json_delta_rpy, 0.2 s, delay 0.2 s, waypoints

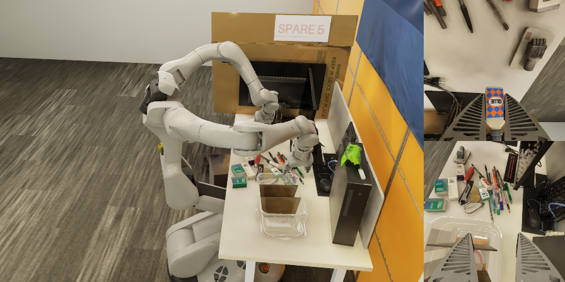R 268 -176 185, 15 40 -90, 98 -15 9, 94. L 270 336 103, 6 58 -81, -99 16 4, 38. Base. Camera -365 -1378 1245, 17 81 -56, 98 -20 0

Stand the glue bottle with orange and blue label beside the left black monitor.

{"right": {"position": {"x": -0.3, "y": 0.4, "z": -0.4}, "rotation": {"roll": 0.3, "pitch": 0.2, "yaw": 0.4}, "grip": 0.79}, "left": {"position": {"x": 2.8, "y": 26.4, "z": -4.4}, "rotation": {"roll": 8.3, "pitch": -1.3, "yaw": 0.0}, "grip": 0.24}, "base": {"forward": -0.1, "left": 0.0, "turn_left": 0.0}}
